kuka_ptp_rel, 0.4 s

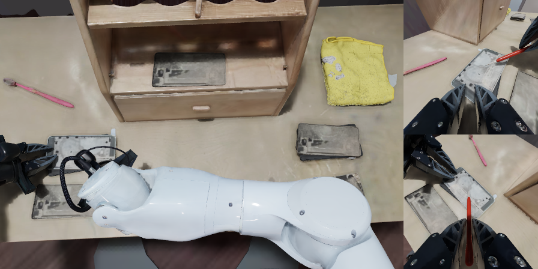R joints -28 -91 -2 -80 105 41 -51, 389 205 55, 32 35 -88, 74 -68 0, 11. L joints 78 -38 -73 -64 -19 1 -62, 448 349 19, 43 -61 -67, -83 -56 -1, 19. Camera 234 8 835, 30 -3 -96, -4 -100 2

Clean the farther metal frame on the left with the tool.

R: PTP_REL {A1 -0.09, A2 -3.49, A3 -0.58, A4 5.41, A5 -2.44, A6 -0.51, A7 5.21}
R: GRIP(0.0)
L: GRIP(18.5)
